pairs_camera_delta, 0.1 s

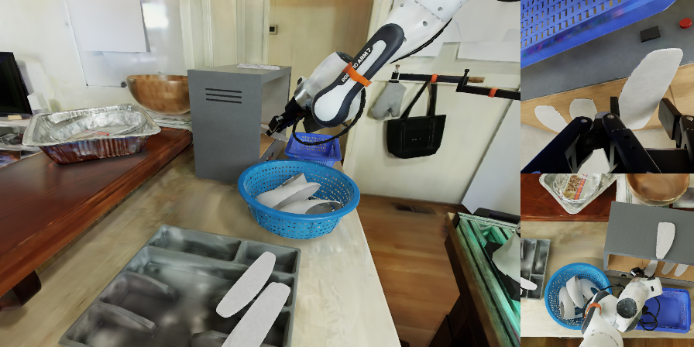R 49 -151 912, -53 45 72, -67 30 -68, 40. Camera 401, 4 -90 -44

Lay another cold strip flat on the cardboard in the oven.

position x=-46 y=-17 z=+47 rotation rx=+3.4 ry=-2.0 rz=+2.0 grip=-11
